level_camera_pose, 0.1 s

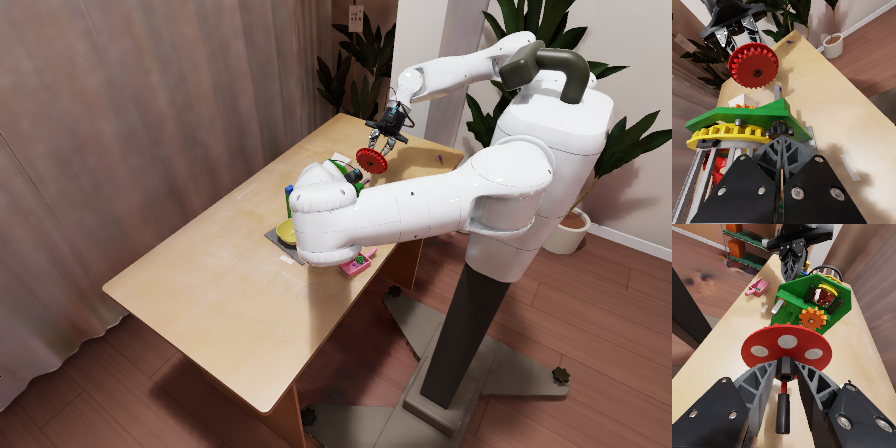R 123 712 1060, -45 68 -58, -88 -23 41, 22. L 29 718 876, 25 67 70, 60 46 -66, 0. Camera 856, 0 69 72, 100 0 0
R531678515455568442412477541022 L507680469525567570560546434000

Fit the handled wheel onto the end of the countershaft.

R532679509449562440417484553000
